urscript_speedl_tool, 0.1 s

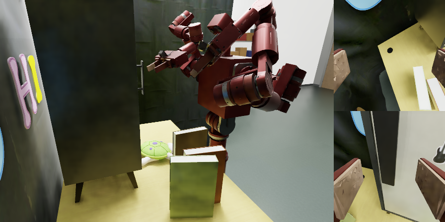R -57 121 860, -73 35 -59, -62 1 78, 49. L 89 90 609, -71 65 -25, 1 37 93, 74. Camera 677, 0 34 94, 100 0 0

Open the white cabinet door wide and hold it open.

speedl(in_tool([0.011, 0.009, 0.153, 0.00, 0.00, 0.00]), a=5) # right
rq_move(90) # right
speedl(in_tool([0.000, 0.000, 0.000, 0.00, 0.00, 0.00]), a=5) # left
rq_move(0) # left
